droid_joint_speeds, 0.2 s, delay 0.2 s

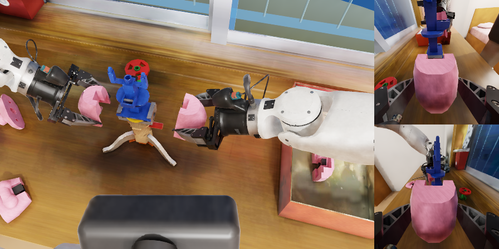R joints 16 -33 -45 -113 78 -10 16, 385 -9 191, 23 89 -40, 96 -27 -4, 72. L joints -12 -45 57 -61 -85 -37 -74, 437 197 148, -14 -83 -54, -98 19 -4, 72. Camera 0 -25 854, 49 2 -87, 2 -100 -1

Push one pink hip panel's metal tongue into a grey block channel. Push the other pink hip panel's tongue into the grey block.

[-0.07, -0.25, 0.05, 0.16, -0.01, 0.03, -0.04, 0.62, -0.02, -0.02, 0.00, -0.08, 0.02, 0.02, 0.09, 0.63]
